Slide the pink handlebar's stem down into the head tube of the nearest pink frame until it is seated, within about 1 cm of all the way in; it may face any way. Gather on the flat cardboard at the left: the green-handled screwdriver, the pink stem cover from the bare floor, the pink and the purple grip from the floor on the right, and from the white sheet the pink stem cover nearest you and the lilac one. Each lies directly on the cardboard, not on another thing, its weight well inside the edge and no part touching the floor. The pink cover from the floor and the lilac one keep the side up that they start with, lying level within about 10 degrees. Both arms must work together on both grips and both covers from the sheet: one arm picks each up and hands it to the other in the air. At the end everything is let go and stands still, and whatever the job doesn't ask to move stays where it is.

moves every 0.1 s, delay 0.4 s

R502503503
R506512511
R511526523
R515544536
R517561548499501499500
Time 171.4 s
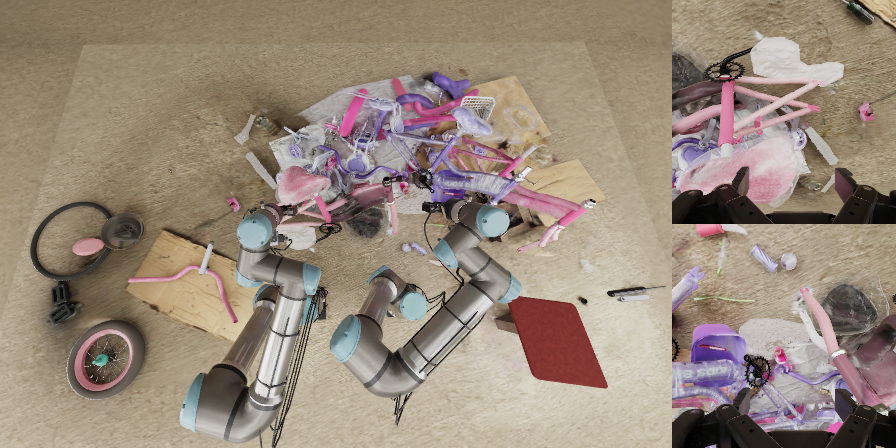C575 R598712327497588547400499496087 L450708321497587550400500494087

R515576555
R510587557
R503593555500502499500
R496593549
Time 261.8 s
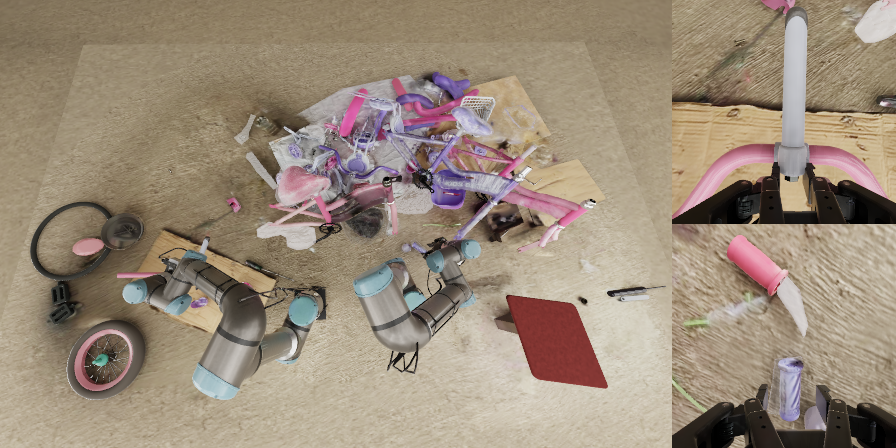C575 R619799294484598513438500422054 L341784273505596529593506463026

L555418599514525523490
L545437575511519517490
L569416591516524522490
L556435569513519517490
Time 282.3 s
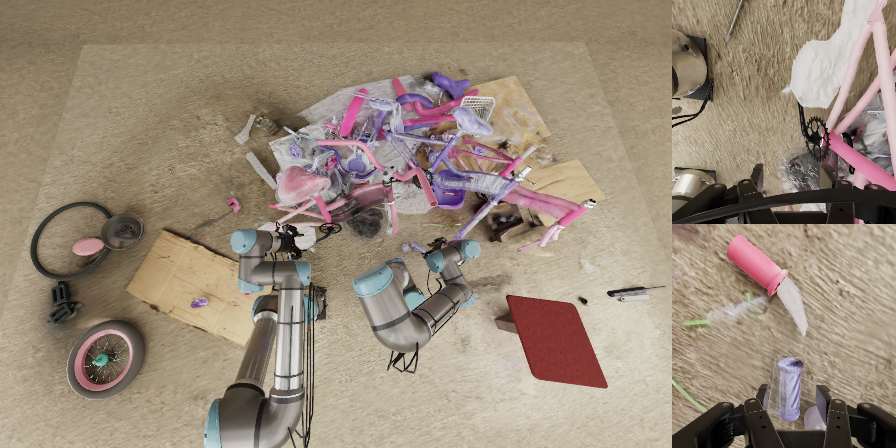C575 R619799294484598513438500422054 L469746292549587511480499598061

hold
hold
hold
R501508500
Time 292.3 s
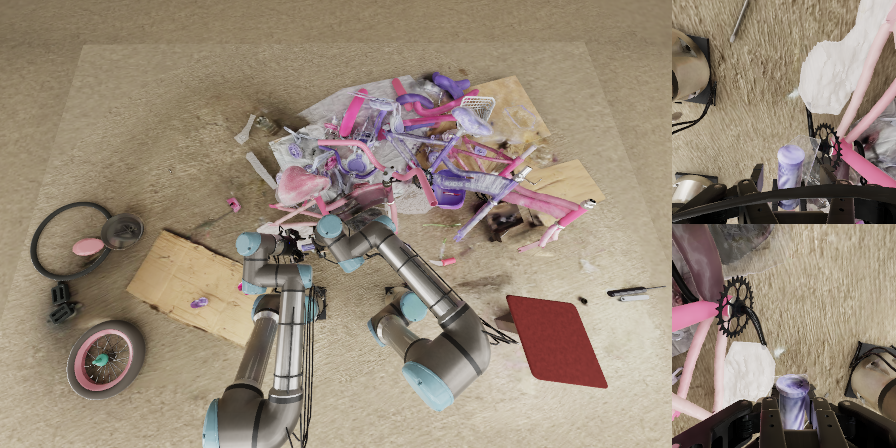C575 R483757293480598495520500402028 L473755291549587511479500598061

hold
hold
L500500500500500500460
L500500500500500500460
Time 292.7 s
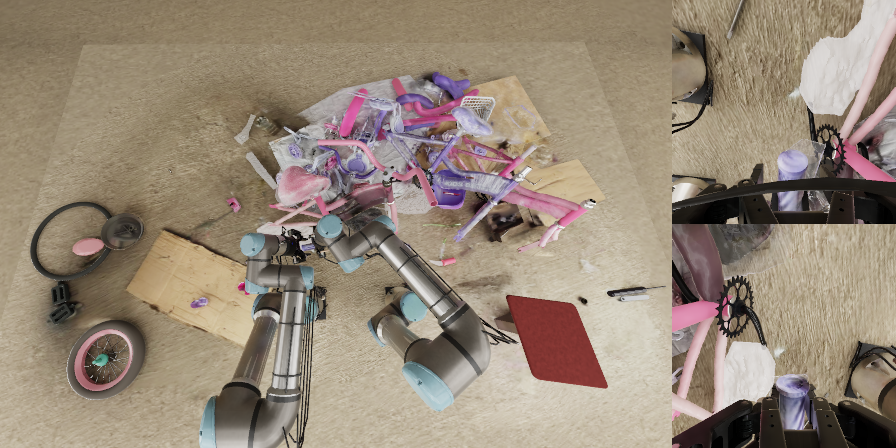C575 R483757293480598495520500402028 L474757291549587510479500598061

L500500500500500500460
hold
L500499500500500500460
L500499500500500500470
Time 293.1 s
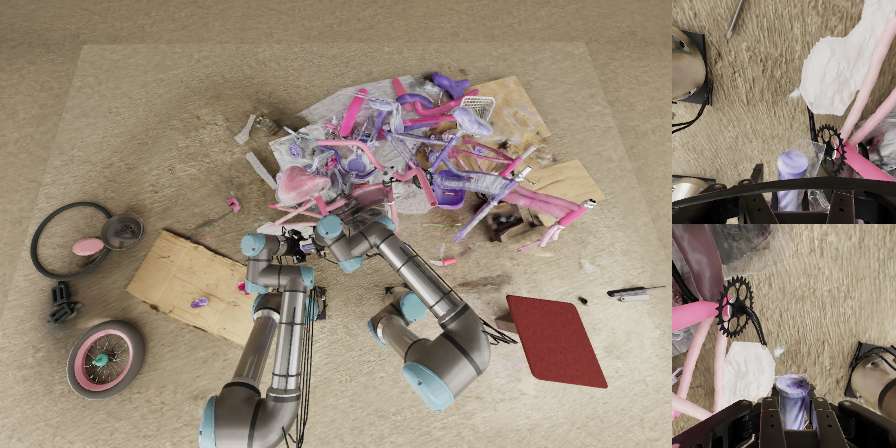C575 R483757293480598495520500402028 L474757291549587510479500598061

L500500500500500500475
L500500500500500500475
L500500500500500500475
hold
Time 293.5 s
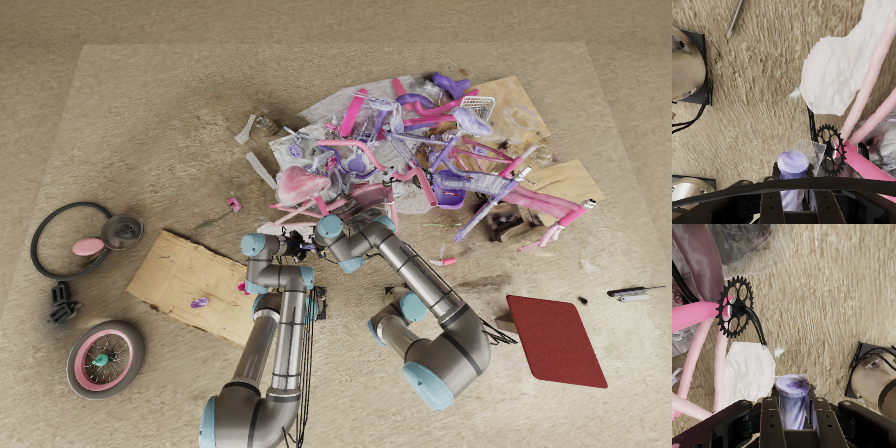C575 R483757293480598496520500402028 L474757291549587510479500598025

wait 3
R500500500500500500526
R500500500500500500526
R500500500500500500526
R500500500500500500526
R500500500500500500519
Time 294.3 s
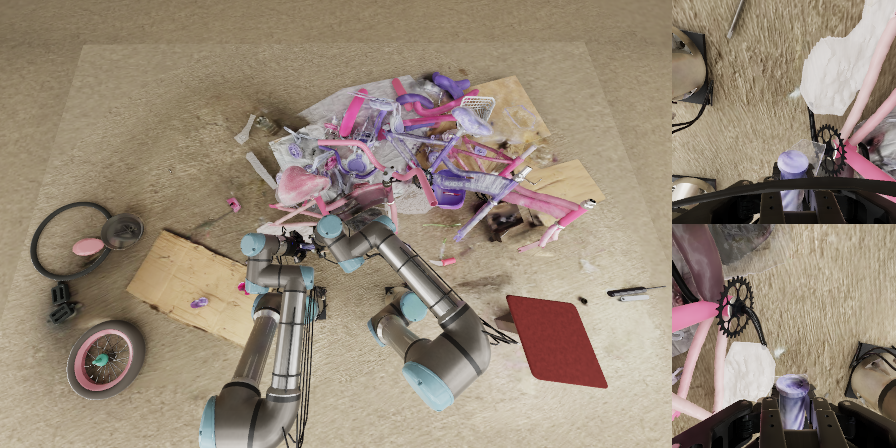C575 R483757293480598496520500402028 L474757291549587510479500598025

hold
hold
hold
hold
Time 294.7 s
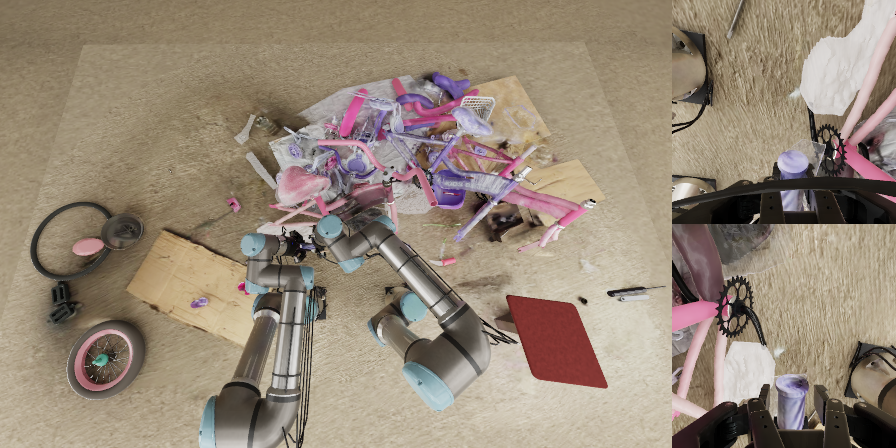C575 R483757293480598495520500402054 L474757291549587510479500598025

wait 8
L498500500
L491501502
L481504505500500502490
L468507508501500504490
L455510510501500506490
L440514510501501508490
L426518507500501509490
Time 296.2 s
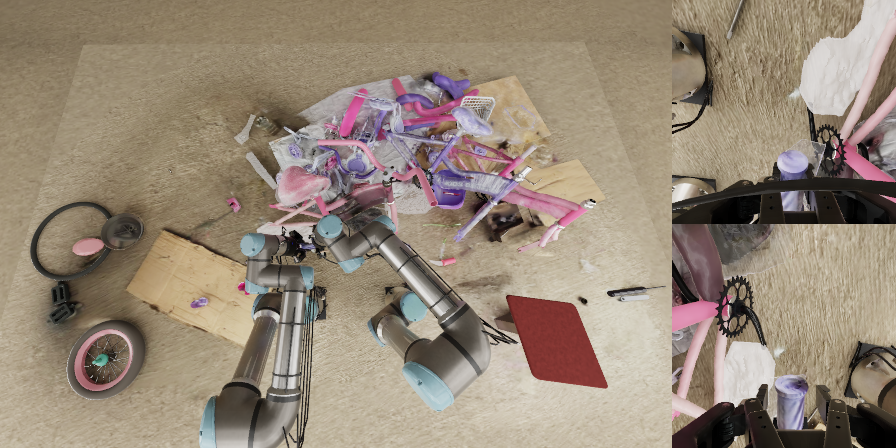C575 R483757293480598495520500402054 L473758291548587511479500598025

L414521502500502509490
L403525494499502509490
L394528484498503508490
L387531472496503507490
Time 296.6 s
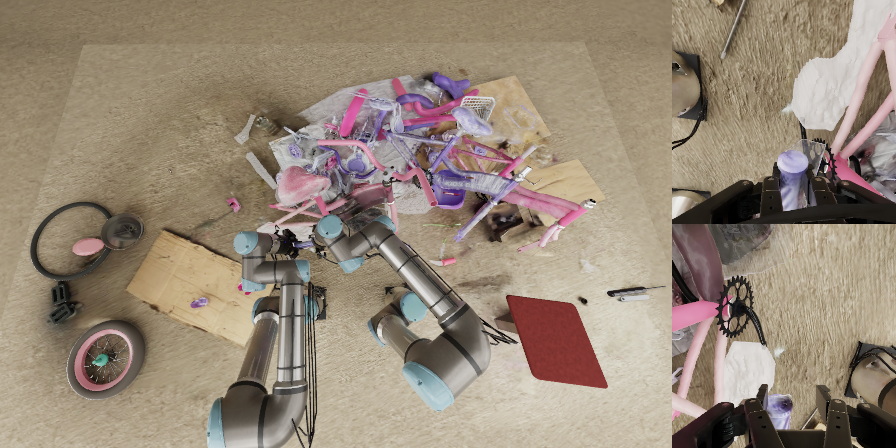C575 R483757293480598496520500402054 L461760294544589511480498598025

L383534459496504505490
L410527463496503503490
L411529452496504502490
L413531440496505500490
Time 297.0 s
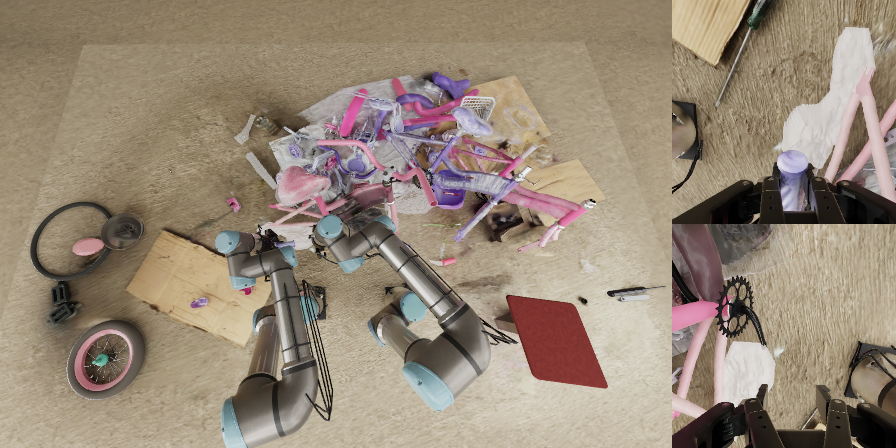C575 R483757293480598495520500402054 L438766293537592510482497598025

L410535425496505498490
L410539411497506496490
L433531427498505496490
L439532419498505495490
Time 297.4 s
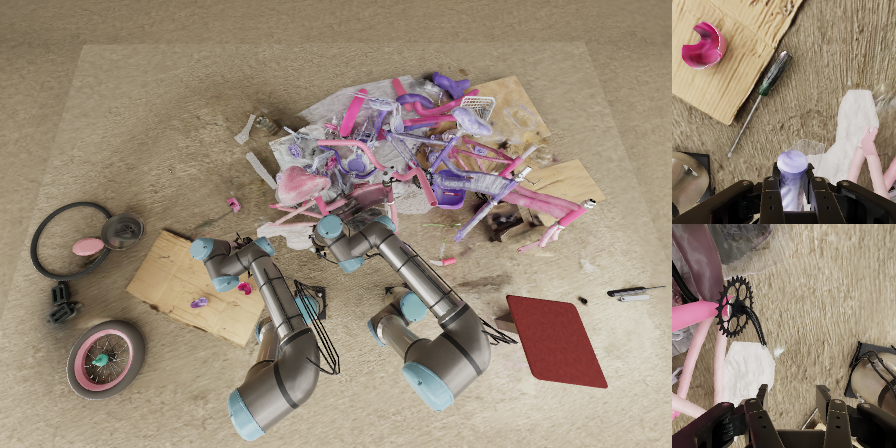C575 R483757293480598495520500402054 L414773283535594505485500599025

L447533413499505494490
L451535404500505492490
L458537399501505491490
L466536400502505491490
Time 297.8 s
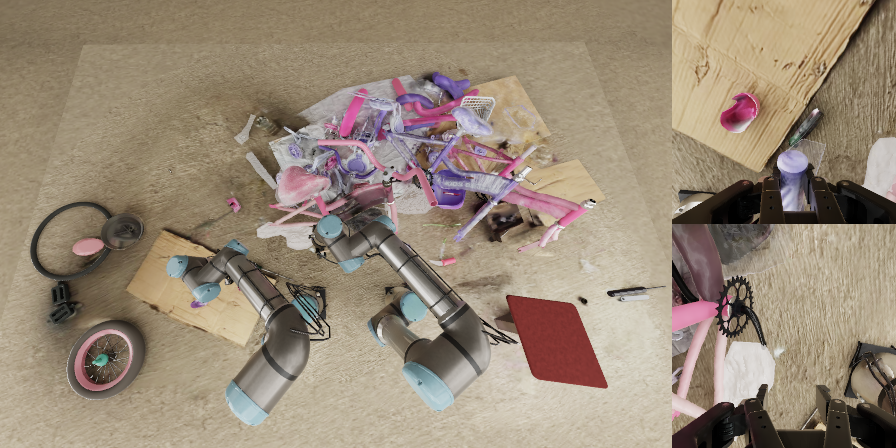C575 R483757293480598495520500402054 L394781265537593502489503599025

L476533407503504491490
L484529418504504492490
L490524433503503493490
L494518450503502495490
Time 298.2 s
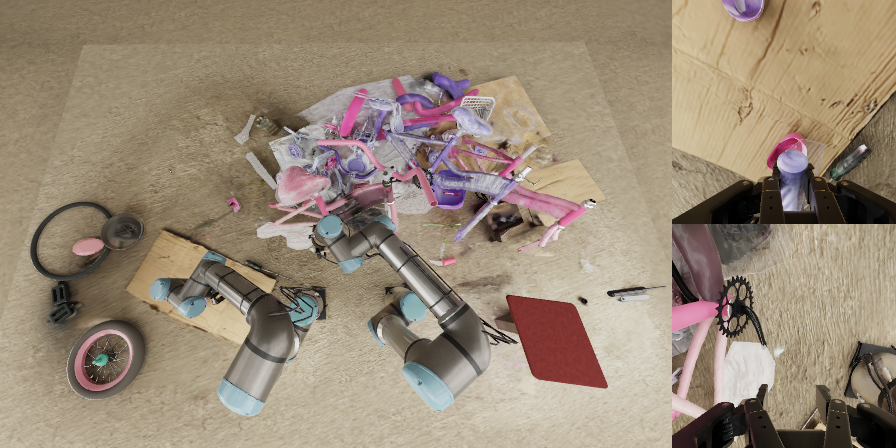C575 R483757293480598495520500402054 L382790242543590500493503600025

L497511468502501497490
L499507481
L500504490
L500502495
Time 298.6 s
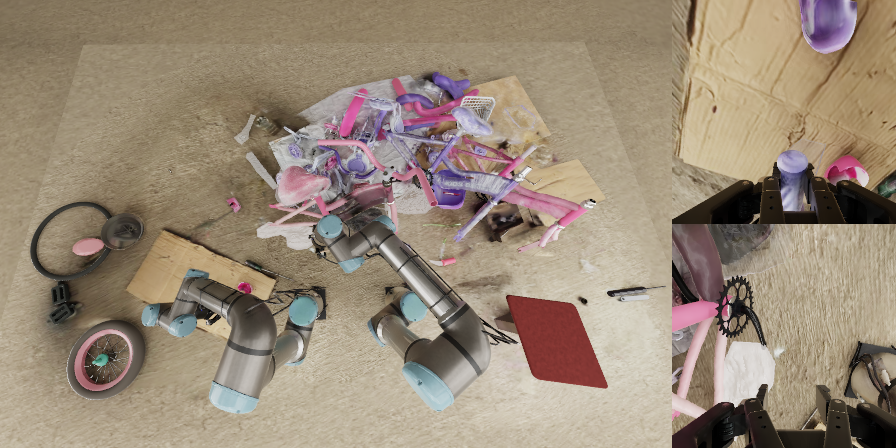C575 R483757293480598495520500402054 L378796224549587501497501600025

L500501498
hold
L500506499
L500511500
